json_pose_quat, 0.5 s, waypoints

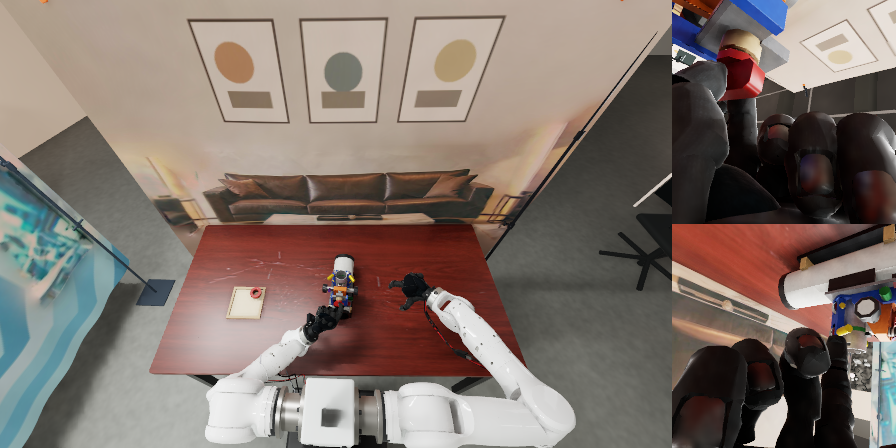R 411 -247 247, -13 41 -90, -94 -34 -2, 73, tips -77 -109 163, -51 -199 171, -30 -151 102, -14 -149 95, -2 -130 70. L 393 -15 188, 72 -66 -22, -1 -32 95, 8, tips -15 145 196, -5 152 183, -1 133 118, 2 131 100, 14 126 83. Camera -71 -30 1282, 63 4 -77, 4 -100 -2
{"right": {"position": [0.411, -0.247, 0.247], "rotation": [0.132, -0.800, 0.559, 0.174], "gripper": 0.073, "thumb": [-0.077, -0.109, 0.163], "index": [-0.051, -0.199, 0.171], "middle": [-0.030, -0.151, 0.102], "ring": [-0.014, -0.149, 0.095], "little": [-0.002, -0.130, 0.070]}, "left": {"position": [0.393, -0.015, 0.188], "rotation": [0.536, 0.747, 0.226, 0.322], "gripper": 0.008, "thumb": [-0.015, 0.145, 0.196], "index": [-0.005, 0.152, 0.183], "middle": [-0.001, 0.133, 0.118], "ring": [0.002, 0.131, 0.100], "little": [0.014, 0.126, 0.083]}}

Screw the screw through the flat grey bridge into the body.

{"right": {"gripper": 0.075, "little": [-0.003, -0.130, 0.070]}, "left": {"position": [0.394, -0.012, 0.184], "rotation": [0.390, 0.829, 0.155, 0.371], "gripper": 0.001}}
